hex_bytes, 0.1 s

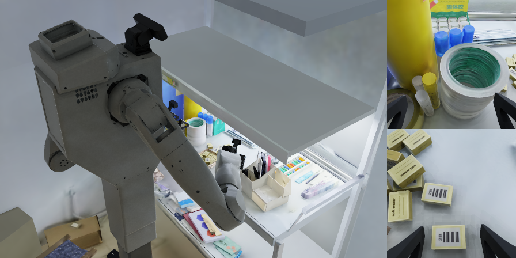R 200 1289 1596, 23 73 64, 94 1 -35, 58. L -59 1180 1790, 76 39 52, 57 -1 -82, 89. Camera 1308, 0 56 83, 100 0 0

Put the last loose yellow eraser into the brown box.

80E8027FB7F68078005AE800800800800800800027
